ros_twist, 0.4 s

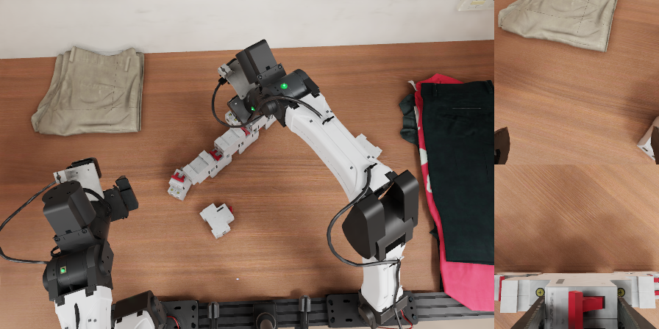R 448 27 192, 41 35 -84, 66 -75 1, 43. L 260 322 208, 74 21 -64, 27 -96 0, 91. Camera 28 24 904, 36 0 -93, -4 -100 -1

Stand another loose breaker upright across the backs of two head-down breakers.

right_twist: {linear: {x: 0.000, y: 0.000, z: 0.000}, angular: {x: -0.01, y: -0.01, z: 0.00}}
right_gripper: {position: 0.032}
left_twist: {linear: {x: 0.000, y: 0.000, z: 0.000}, angular: {x: 0.00, y: 0.00, z: 0.00}}
left_gripper: {position: 0.091}
